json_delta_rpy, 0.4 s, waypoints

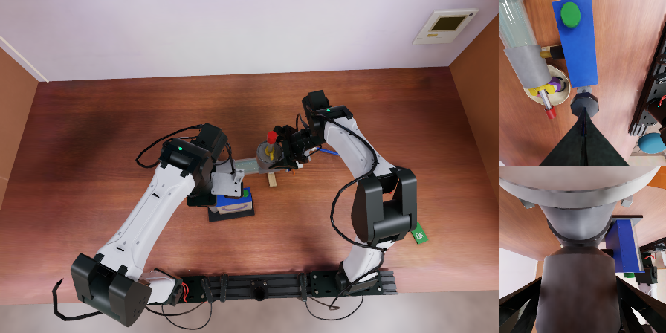R 356 -50 144, -8 76 -64, -99 -11 -1, 74. L 236 128 181, -1 1 -100, -100 0 1, 0. Camera 37 15 903, 35 0 -94, -4 -100 -1

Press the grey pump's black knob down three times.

{"right": {"position": {"x": -3.4, "y": -7.4, "z": -28.7}, "rotation": {"roll": -4.7, "pitch": 2.6, "yaw": -0.5}, "grip": 0.70}, "left": {"position": {"x": -1.5, "y": 1.3, "z": -27.5}, "rotation": {"roll": -0.2, "pitch": -0.7, "yaw": -0.1}}}
